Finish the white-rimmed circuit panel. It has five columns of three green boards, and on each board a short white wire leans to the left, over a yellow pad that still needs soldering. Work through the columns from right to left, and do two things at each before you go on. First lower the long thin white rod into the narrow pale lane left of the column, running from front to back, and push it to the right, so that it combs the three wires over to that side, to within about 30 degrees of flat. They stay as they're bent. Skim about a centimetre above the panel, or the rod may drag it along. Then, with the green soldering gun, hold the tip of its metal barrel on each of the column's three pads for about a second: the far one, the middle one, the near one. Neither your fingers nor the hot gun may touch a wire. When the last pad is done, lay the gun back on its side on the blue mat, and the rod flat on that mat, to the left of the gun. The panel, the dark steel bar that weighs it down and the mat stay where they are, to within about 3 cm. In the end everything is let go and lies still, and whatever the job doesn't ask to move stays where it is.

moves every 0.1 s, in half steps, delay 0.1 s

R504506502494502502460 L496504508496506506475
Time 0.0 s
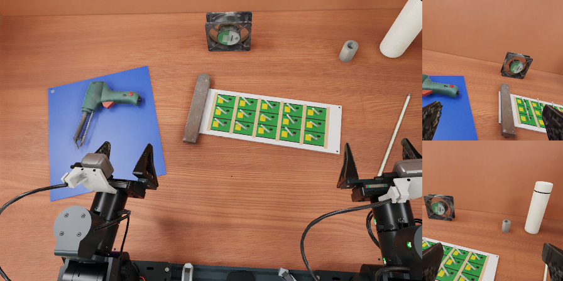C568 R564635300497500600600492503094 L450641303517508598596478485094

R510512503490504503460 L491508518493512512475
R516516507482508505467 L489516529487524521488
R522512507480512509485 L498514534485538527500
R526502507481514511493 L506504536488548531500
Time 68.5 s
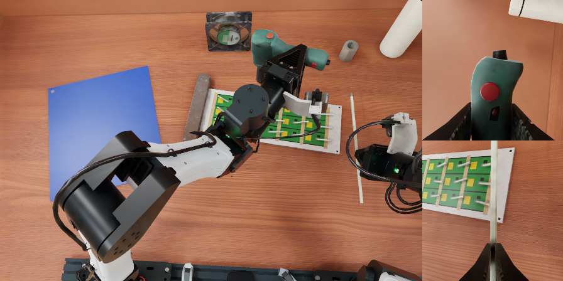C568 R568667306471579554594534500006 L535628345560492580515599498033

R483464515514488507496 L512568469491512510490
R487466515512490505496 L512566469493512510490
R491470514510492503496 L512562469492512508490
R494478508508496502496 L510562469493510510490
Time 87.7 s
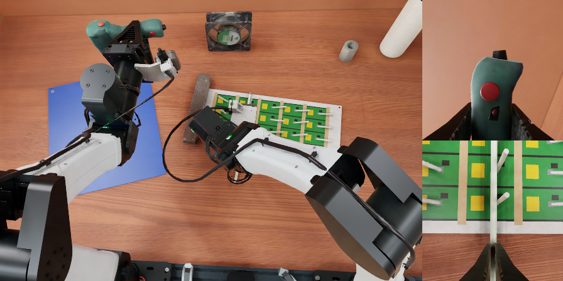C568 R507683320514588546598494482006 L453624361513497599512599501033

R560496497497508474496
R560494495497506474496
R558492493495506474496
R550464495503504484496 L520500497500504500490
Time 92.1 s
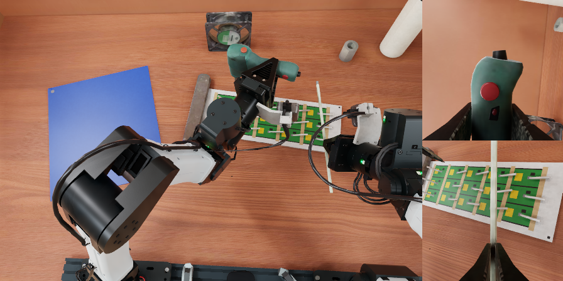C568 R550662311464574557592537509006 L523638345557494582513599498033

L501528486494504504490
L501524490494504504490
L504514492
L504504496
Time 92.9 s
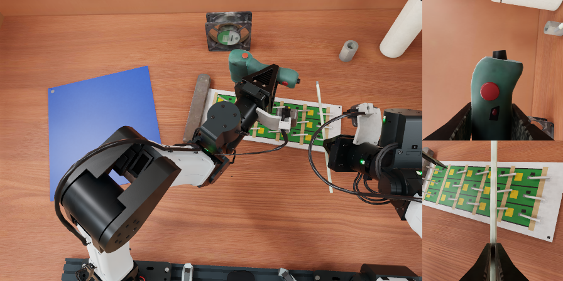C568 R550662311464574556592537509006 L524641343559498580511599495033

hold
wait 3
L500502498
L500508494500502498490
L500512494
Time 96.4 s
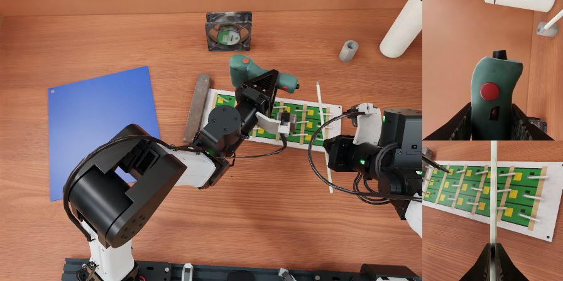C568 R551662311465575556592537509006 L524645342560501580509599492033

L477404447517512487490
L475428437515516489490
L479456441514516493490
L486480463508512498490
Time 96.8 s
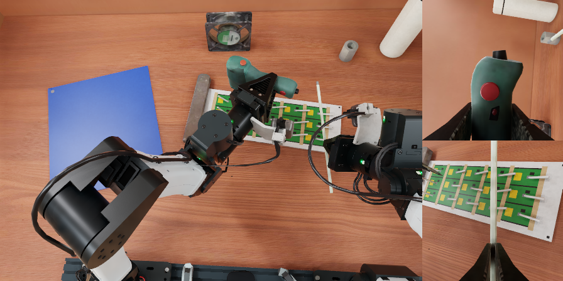C568 R551662311465575556592537509006 L522639336565497576512599494033

L491488478506506498490
L494482492508502498490
L494486498506500498490
L494496498
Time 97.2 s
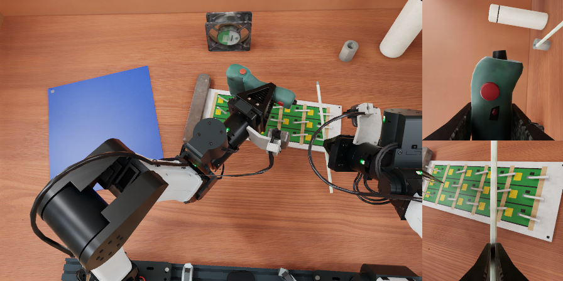C568 R551662311465575556592537509006 L522642333568498573511599493033

L494500500
L492500500504498500490
L492496500
L492492500
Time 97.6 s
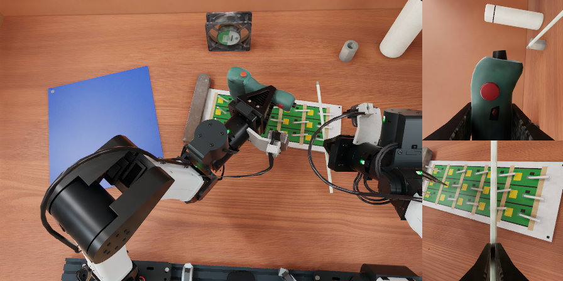C568 R551662311465575556592537509006 L522644333568499573510599492033

L492496500
L492498498
L492500498
L492500498
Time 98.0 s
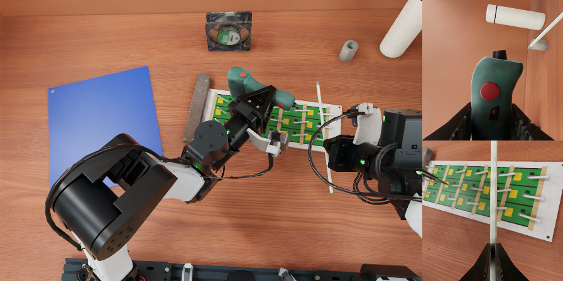C568 R551662311465575556592537509006 L522644333568497573511599493033

L492500498
L492500498
L492500498
L492500498
L492500500
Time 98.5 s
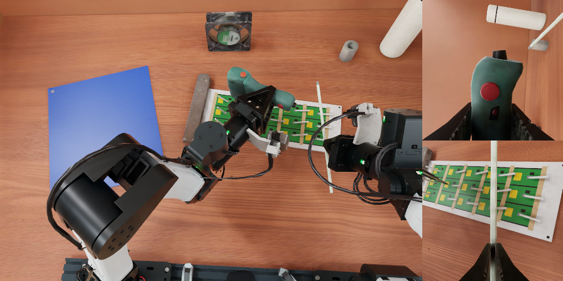C568 R551662311465575556592537509006 L522644333568497573512599493033

L494500500
L494500500
L494500502
L494500502
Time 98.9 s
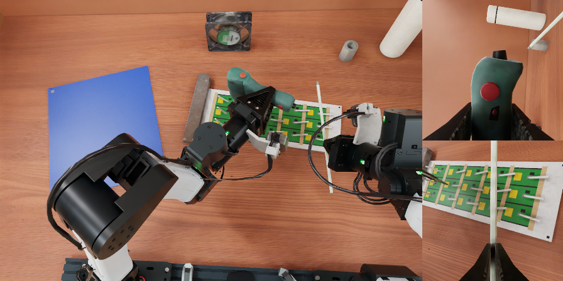C568 R551662311465575556592537509006 L522644332569497573511599494033

L496498502
L496498502
L496498502
L496498502
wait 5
L498458498504500496490
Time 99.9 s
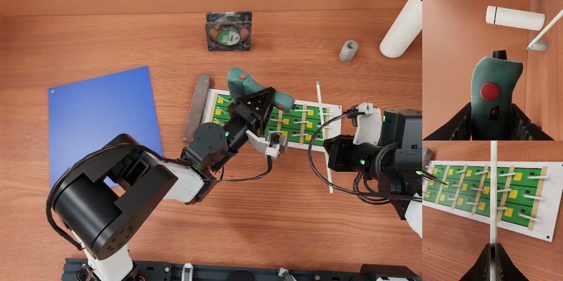C568 R551662311465575556592537509006 L522645332569497572511599494033

L496418494508500492490
L489420473510506491490
L484422453511512489490
L485450447511516489490
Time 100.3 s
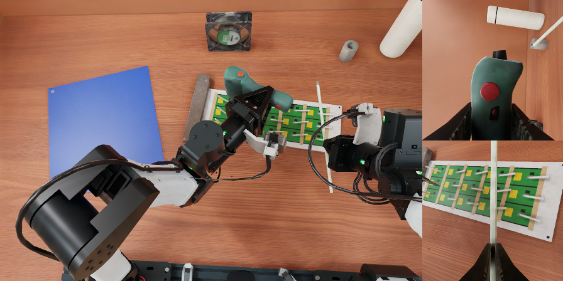C568 R551662311465575556592537509006 L519639329569498573510599493033

L493468448511518489490
L504488468508516492490
L511494481506512494490
L514496493504510496490
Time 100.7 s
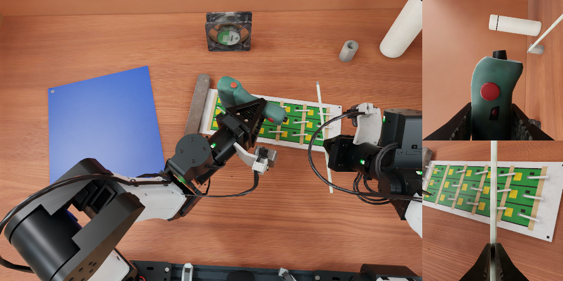C568 R551662311465575556592537509006 L516640323572498570510599493033

L514504497502508498490
L512512499500508498490
L512512499500506498490
L512508499502506498490
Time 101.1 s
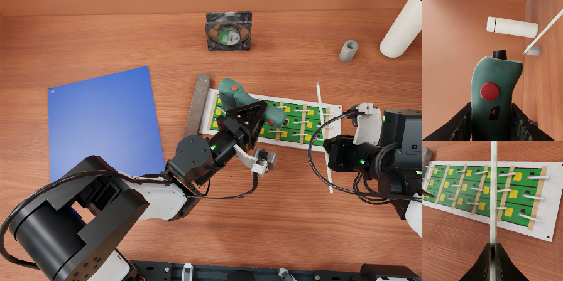C568 R551662311465575556592537509006 L517642323573499569509599492033

L512502499502506496490
L512500499504506496490
L512498499504506494490
L512498499504506494490
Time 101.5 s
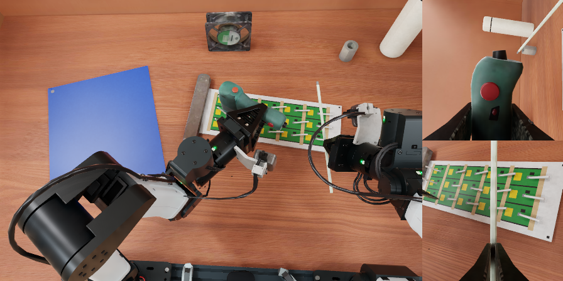C568 R551662311465575556592537509006 L517645323573500569508599491033

L510498499504506496490
L510498499502506496490
L510498497502506498490
L512498497502506498490
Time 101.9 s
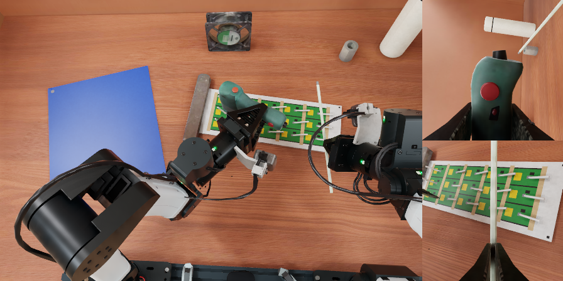C568 R551662311465575556592537509006 L517645323573499568509599492033

L512498497502506496490
L510498499502506498490
L508498500
L508496500
L506496502
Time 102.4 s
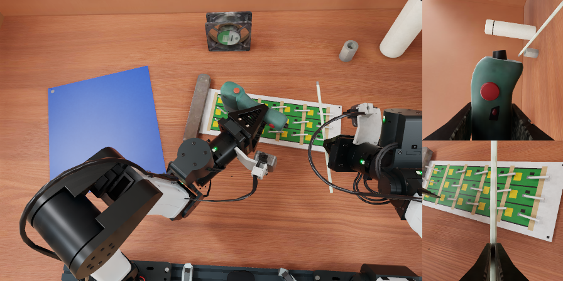C568 R551662311465575556592537509006 L518645322574498567509599493033

L504496504
L504496504
L502496504
L500496504
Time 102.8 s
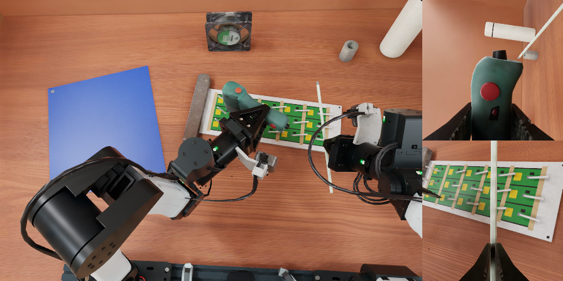C568 R551662311465575556592537509006 L518645322575498566509599493033

L498496502
L498498502
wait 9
L500468504504498496490
L502438506508498494490
L504408506511498489490
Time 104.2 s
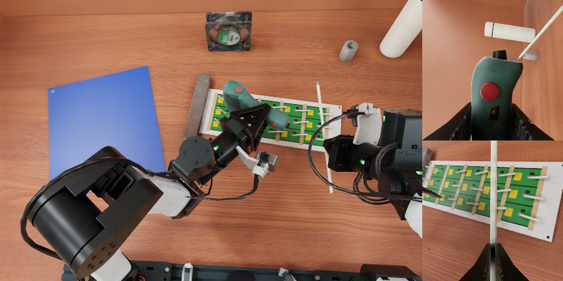C568 R551662311465575556592537509006 L519645323575499566509599492033

L502410500513500487490
L496392500515498489490
L492394496512496493490
L490390497512496493490
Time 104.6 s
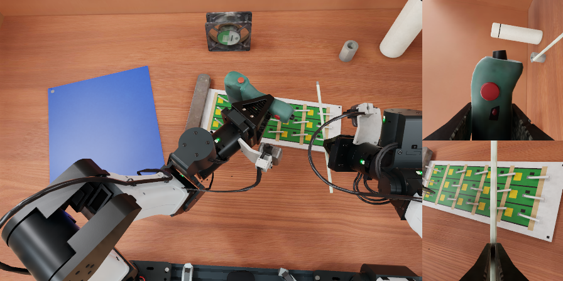C568 R551662311465575556592537509006 L520637323575498566510599491033

R478500503498502498496 L462398502514494491490
R456502506498504496496 L434424503510494495490
R454502510496506496496 L428450506506494500490
R449502515494514494496 L428468508504492502490
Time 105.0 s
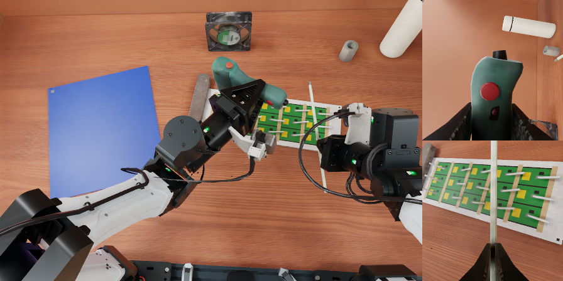C568 R546663311464575555593536511006 L513625326571496570512599493033

R441498521494516492496 L432488507502490502490
R430488532497518490496 L425500516502486502490
R456478534504520494496 L446500507502490502490
R456478536504522494496 L444498511504488502490
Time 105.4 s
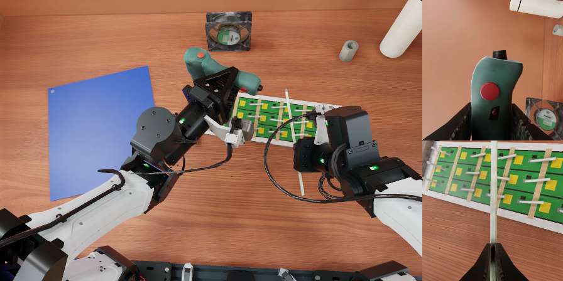C568 R534666310468580550594532509006 L501623331565497576513599494033

R446480537502522492496 L439492513504486502490
R426480538501520490496 L421492524504480502490
R451480531502518494496 L442490511504486502490
R455482528502520494496 L449490517506486502490
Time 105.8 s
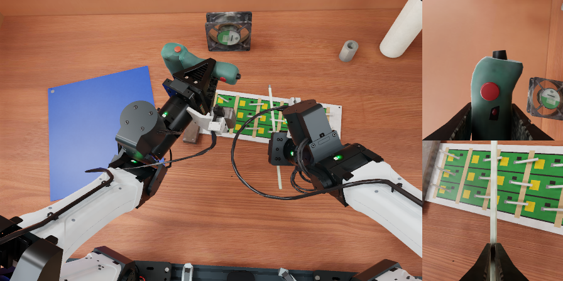C568 R523666314474583550596527505006 L491623336557497582513599495033

R449484531502520492496 L447486525506486502490
R428484532502518492496 L434484541506480502490
R445484529502516494496 L450482535506484502490
R443482529504518494496 L450478537508484502490
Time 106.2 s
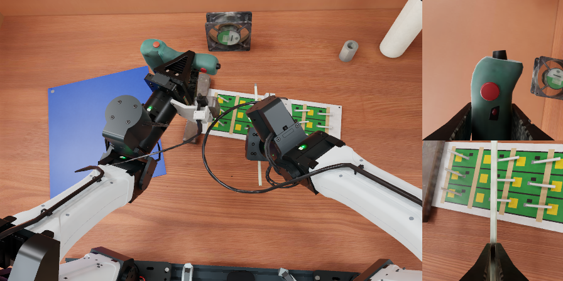C568 R513666316480585549597523500006 L481624341549498587514599495033

R435482529502518492496 L440472537510482501490
R419484530502516492496 L424472542510478501490
R443484527504514496496 L445472529510484501490
R443484527504516496496 L445470529510484501490
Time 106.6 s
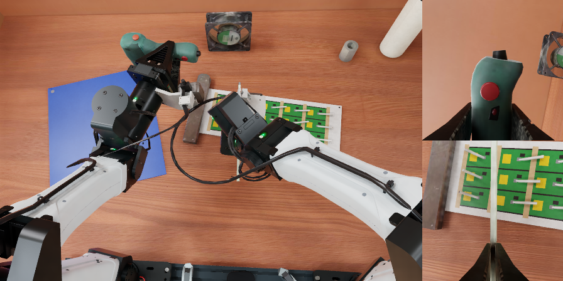C568 R501667319487587547598517496006 L470623348538497593514599497033

R437484527504516492496 L440470533510480501490
R415484530504516492496 L424470542510476501490
R439486525504514496496 L446474531510482503490
R449490525506514498496 L442476531508482504490
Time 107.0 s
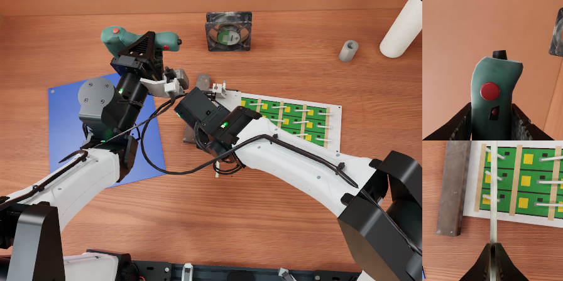C568 R489667321493589545599512492006 L460622354528496596514599500033

R455494524504514496496 L436478533508480504490
R443500523504512494496 L422478542506476504490
R455500516504510496496 L441480529506480504490
R473506513506508498496 L441486527504480504490
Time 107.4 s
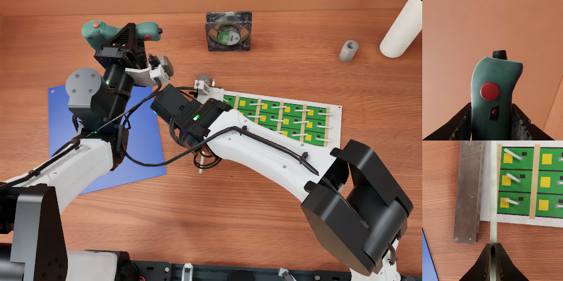C568 R483669323497590544599509489006 L451622359520496598515599501033

R489512513506508500496 L435494529502478504490
R491522512506506498496 L420500538500474504490
R491518510506506498496 L439498527500480504490
R496524508506506498496 L441496525500480504490
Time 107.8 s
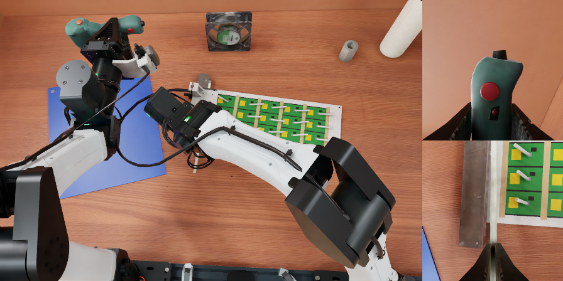C568 R481672324498590544599509487006 L441624364509498600515599501033

R498524506506504498496 L443490525502480506490
R504528504504504496496 L439490527504480506490
R510534497502504494496 L443492523502480506490
R510532497502504494496 L455492516502484506490
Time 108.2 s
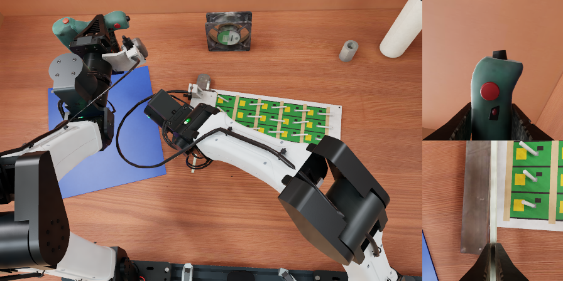C568 R480674325496589545598511487006 L432626368500499600515599501033

R514532497502504494496 L472484509504490506490
R516532497502504494496 L484482505504494506490
R518532497502504494496 L492482502504496506490
R516524499502504494496 L492482502504496506490
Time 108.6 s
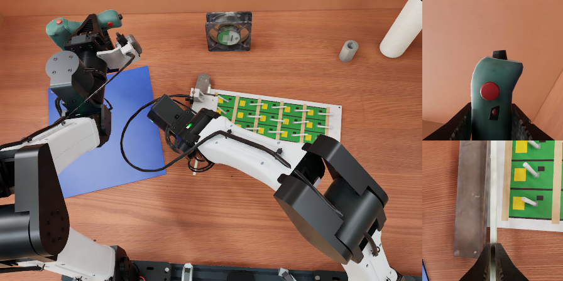C568 R480678324496589545598511487006 L429626369495500600515599501033

R516522499502504494496 L492482502504496506490
R518522501502504494496 L494482502504498506490
R520524501502504494496 L494484502504498506490
R520524501502504494496 L496490500
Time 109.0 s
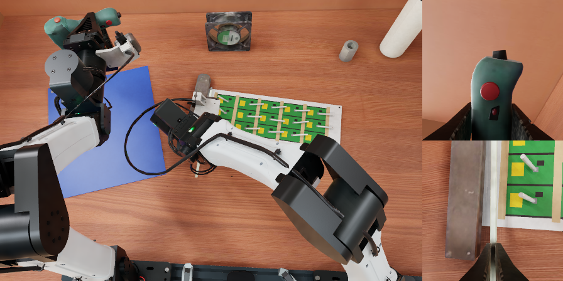C568 R481680323496589545598511487006 L428625369495499600514599502033

R516518501502502494496 L498494500
R512512501502502494496 L500494500
R510508503502502494496 L500494500
R510508503502502494496 L500494500
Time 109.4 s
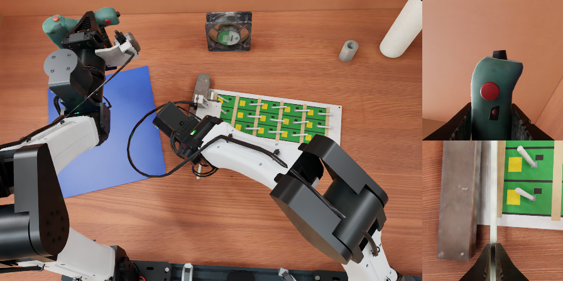C568 R482682323497589545599511487006 L428625369494498600513599503033

R510508503502502494496
R510508503502502494496
R508506504502502496496
R508506502
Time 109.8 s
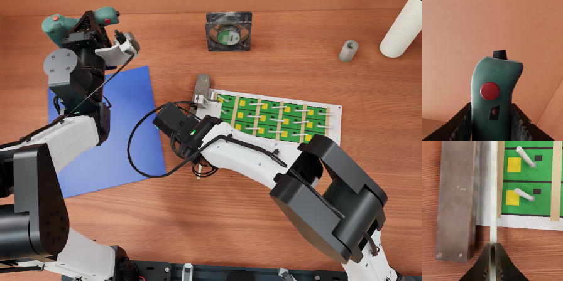C568 R482682323497589545599510486006 L428624369494498600512599503033

R506502502
R504502500
hold
hold
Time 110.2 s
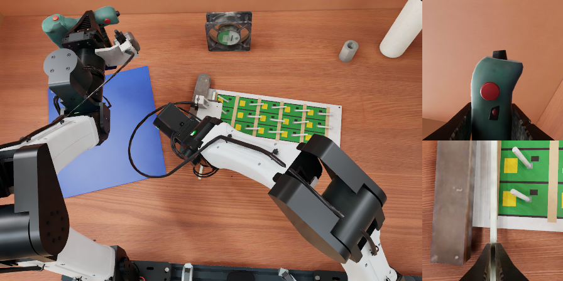C568 R483683323499589546599509486006 L428624369494498600512599503033

R516502501502504492496
R530500504503506486496
R544500504503508480496
R554498505503508476496
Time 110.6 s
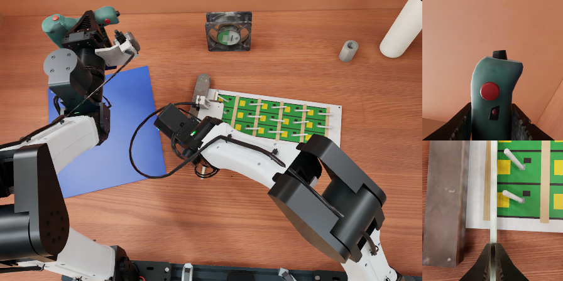C568 R485683323503589546599504485006 L428624369494498600512599503033

R558498505503508476496
R560498503501508474496
R562496499499508474496
R560494499499508474496
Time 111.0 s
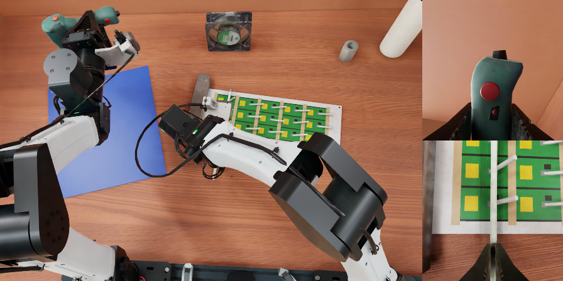C568 R494683323516587546598492482006 L428624369494498600512599503033

R560494497497508476496 L528500495500506500490
R562492495495508474496 L555500487500510500490
R550466499501506486496 L581502482500514500490
R536440504510504495496 L601504475498518500490
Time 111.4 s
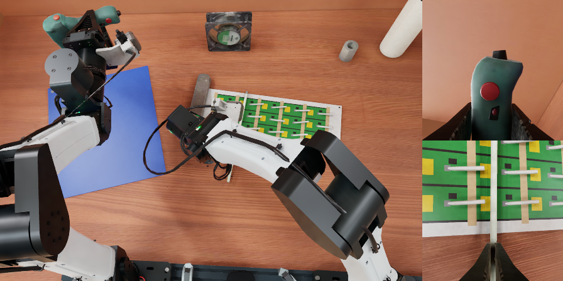C568 R504683321531586542595476479006 L432624370496497600512599504033

R530416504516502503496 L605508469498520500490
R518412507516502507496 L571512470496514500490
R518418507517498511496 L567518471496512500490
R526438503513496511496 L574518468494512500490
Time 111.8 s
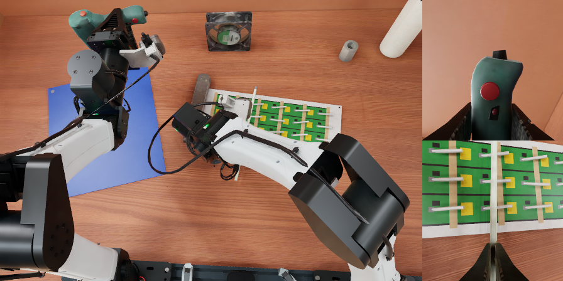C568 R508676321531584545595477477006 L444622368505495600513599504033

R534446498511494513496 L592518465494516500490
R520450503511494511496 L573516470496512500490
R520454499509490518496 L567518471494512500490
R522462495507486524496 L570522468494510500490
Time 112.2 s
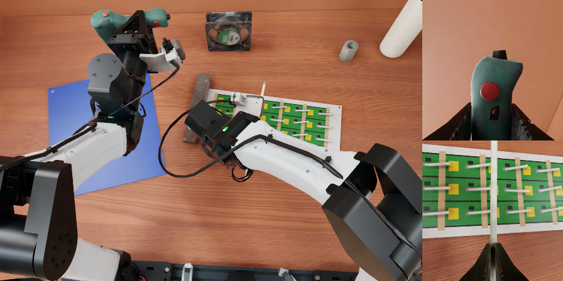C568 R513672320527583549596482478006 L456622365513495599513599503033

R532464490505484526496 L586522466494514500490
R520466493503486520496 L568520468494512500490
R515468489503484520496 L564520469494512502490
R515472489503482524496 L568518468496512502490
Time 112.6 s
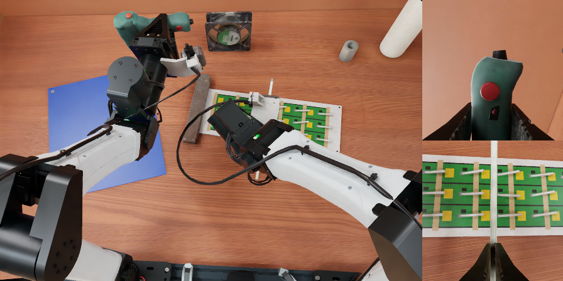C568 R518670320516583554598493482006 L469623363520495598513599502033

R525470487503480528496 L586520466496514502490
R514470491503482524496 L567520471494512502490
R509472488503480524496 L565522473494512502490
R511474487503478526496 L569522474494512502490
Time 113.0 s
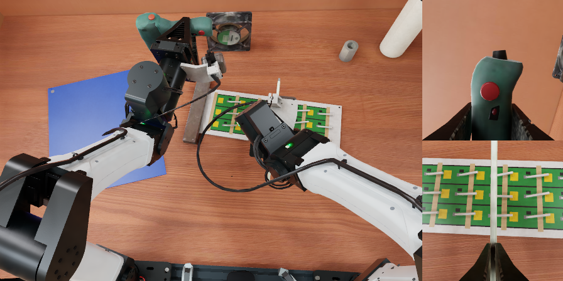C568 R524668318504583556599504487006 L480622360528495596514599501033

R521470485505478528496 L587522472494514502490
R507470490505480524496 L569522478494512502490
R503474488503478524496 L569522482494512502490
R507478488503476526496 L573524486494512502490
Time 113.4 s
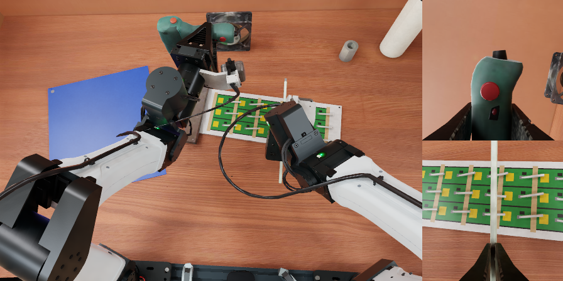C568 R529666317493582557599514493006 L491622356534495594514599500033

R517476485506476530496 L591526483494514502490
R503474488505478524496 L573526484494512504490
R505472484506474530496 L559540483494512504490
R515470483508470538496 L551552481494512504490
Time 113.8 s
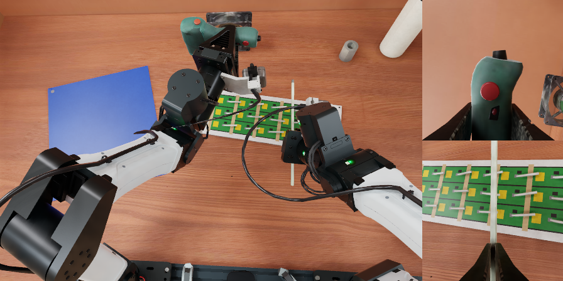C568 R534666315483580557597523497006 L502623354541495591514599499033

R509472484508474532496 L545570478494514504490
R483470489507474522496 L535578476494514504490
R468474492507478514496 L521584475490512507490
R476476495507484512496 L515584475486510509490
